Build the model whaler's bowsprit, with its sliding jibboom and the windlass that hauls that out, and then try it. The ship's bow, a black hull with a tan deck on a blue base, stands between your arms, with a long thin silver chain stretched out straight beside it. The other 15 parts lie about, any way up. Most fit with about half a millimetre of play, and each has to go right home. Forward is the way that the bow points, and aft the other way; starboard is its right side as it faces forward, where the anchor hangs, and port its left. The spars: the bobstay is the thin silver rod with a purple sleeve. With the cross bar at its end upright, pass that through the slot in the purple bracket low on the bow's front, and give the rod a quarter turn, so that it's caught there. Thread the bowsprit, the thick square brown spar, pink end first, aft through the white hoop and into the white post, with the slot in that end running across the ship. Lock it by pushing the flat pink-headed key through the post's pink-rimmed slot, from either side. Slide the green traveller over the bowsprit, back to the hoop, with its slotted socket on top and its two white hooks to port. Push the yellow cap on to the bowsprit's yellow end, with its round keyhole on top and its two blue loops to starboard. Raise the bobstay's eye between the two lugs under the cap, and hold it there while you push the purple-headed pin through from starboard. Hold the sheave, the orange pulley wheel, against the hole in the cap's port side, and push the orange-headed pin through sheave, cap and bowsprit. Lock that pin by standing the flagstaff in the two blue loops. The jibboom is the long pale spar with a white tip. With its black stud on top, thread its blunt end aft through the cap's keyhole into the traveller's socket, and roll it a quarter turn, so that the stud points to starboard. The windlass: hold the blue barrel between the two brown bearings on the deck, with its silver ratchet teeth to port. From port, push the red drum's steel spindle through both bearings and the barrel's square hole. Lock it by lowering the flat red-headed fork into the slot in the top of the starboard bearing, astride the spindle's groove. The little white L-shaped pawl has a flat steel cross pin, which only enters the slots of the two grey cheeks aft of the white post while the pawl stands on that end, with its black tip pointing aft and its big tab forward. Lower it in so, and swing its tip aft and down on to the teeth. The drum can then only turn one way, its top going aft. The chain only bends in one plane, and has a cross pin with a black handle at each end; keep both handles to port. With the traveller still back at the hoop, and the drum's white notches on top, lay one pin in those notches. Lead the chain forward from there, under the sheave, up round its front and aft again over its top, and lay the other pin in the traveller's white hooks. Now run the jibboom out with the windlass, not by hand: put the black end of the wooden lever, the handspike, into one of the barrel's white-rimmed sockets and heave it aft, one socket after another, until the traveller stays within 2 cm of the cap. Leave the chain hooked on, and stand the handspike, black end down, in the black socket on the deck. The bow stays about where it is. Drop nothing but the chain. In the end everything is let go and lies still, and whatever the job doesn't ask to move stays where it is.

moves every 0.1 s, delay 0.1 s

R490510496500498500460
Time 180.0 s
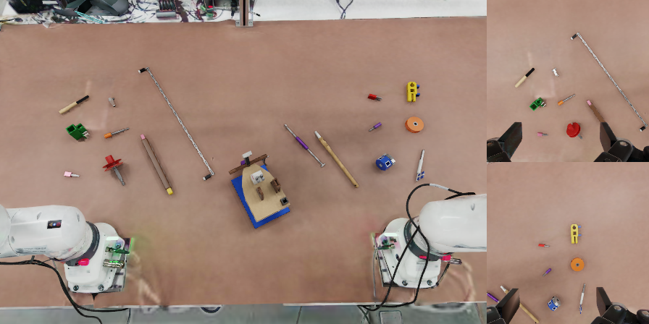C570 R659639410500600502599500484085e642593292 L379636396497600503600503493085e377592279

R479520492500495500460
R479520492500495500460
R473523487501493500476
R470524483501493500492
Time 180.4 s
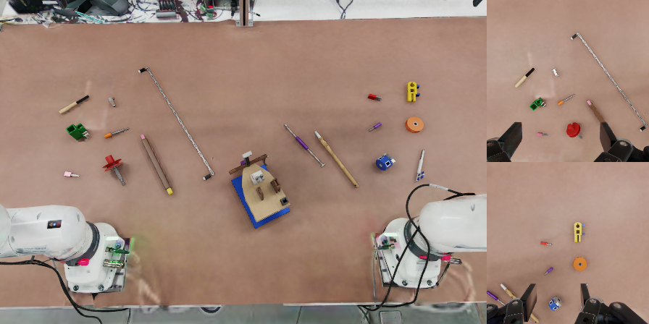C570 R654645410500600500599500487044e641593291 L379636396497600503600503493085e377592279

R467526479502492500500
R475518481502494500500
R475519480502493499500
R474521480502493499500
